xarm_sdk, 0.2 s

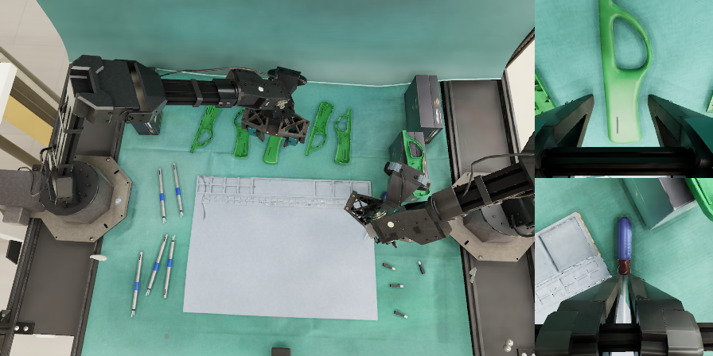R 1 -215 22, 39 -19 -90, -43 -90 0, 4. L 177 33 13, 0 1 -100, -22 -98 -1, 50. Camera -236 27 890, 33 2 -94, 5 -100 0
right.set_servo_cartesian([0.8, -215.2, 22.1, -179.9, -25.9, -25.7])
right.set_gripper_position(56)
left.set_servo_cartesian([176.6, 32.6, 13.1, -179.7, 0.2, -12.5])
left.set_gripper_position(660)

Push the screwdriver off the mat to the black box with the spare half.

right.set_servo_cartesian([19.6, -222.9, 21.1, -179.6, -27.4, -25.9])
right.set_gripper_position(46)
left.set_servo_cartesian([176.6, 32.8, 13.0, -179.6, 0.2, -12.5])
left.set_gripper_position(642)
